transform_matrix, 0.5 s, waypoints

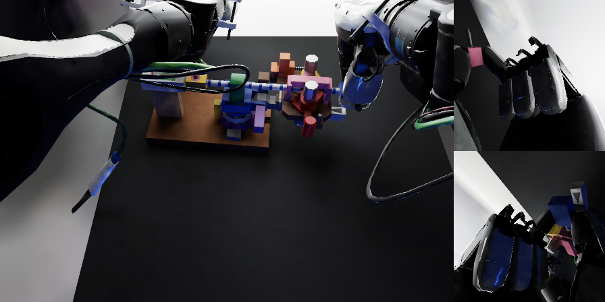R 480 -120 92, 12 47 -87, -99 16 -5, 20, tips 40 94 67, 43 48 72, 23 74 4, 38 72 -10, 49 71 -26. L 670 115 45, 12 24 -96, 89 -45 0, 13, tips 34 -91 72, 34 -51 74, 17 -76 7, 31 -76 -4, 42 -80 -24. Camera 138 46 463, 56 0 -83, -4 -100 -3
right matrix: -0.116 -0.986 0.120 0.480 -0.867 0.160 0.472 -0.120 -0.484 -0.049 -0.874 0.092; gripper: 0.020; thumb: 0.040 0.094 0.067; index: 0.043 0.048 0.072; middle: 0.023 0.074 0.004; ring: 0.038 0.072 -0.010; little: 0.049 0.071 -0.026
left matrix: 0.433 0.894 0.119 0.670 0.862 -0.449 0.237 0.115 0.265 0.000 -0.964 0.045; gripper: 0.013; thumb: 0.034 -0.091 0.072; index: 0.034 -0.051 0.074; middle: 0.017 -0.076 0.007; ring: 0.031 -0.076 -0.004; little: 0.042 -0.080 -0.024

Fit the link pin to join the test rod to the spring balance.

right matrix: -0.116 -0.986 0.119 0.479 -0.867 0.160 0.471 -0.120 -0.484 -0.049 -0.874 0.092; gripper: 0.000; thumb: 0.040 0.095 0.067; middle: 0.023 0.074 0.005
left matrix: 0.176 0.973 0.152 0.622 0.963 -0.138 -0.230 0.107 -0.203 0.187 -0.961 0.086; gripper: 0.000; thumb: 0.034 -0.092 0.072; index: 0.034 -0.050 0.074
